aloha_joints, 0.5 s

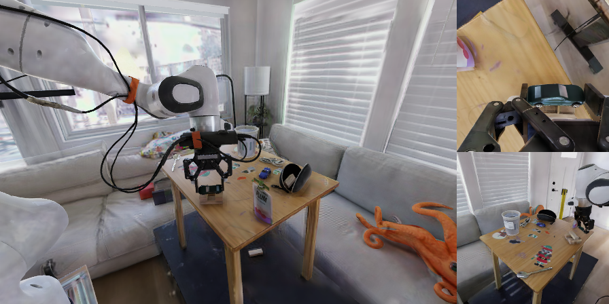R joints -46 -19 41 -130 0 108 -55, 429 -59 73, -15 -20 -97, -76 64 -2, 73. Camera 124 -454 402, 64 66 -39, 71 -71 -2
[-0.800, -0.340, 0.720, -2.277, -0.006, 1.887, -0.965, 0.83]

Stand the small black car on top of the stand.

[-0.749, 0.217, 0.994, -1.857, -0.546, 1.350, -0.463, 0.37]
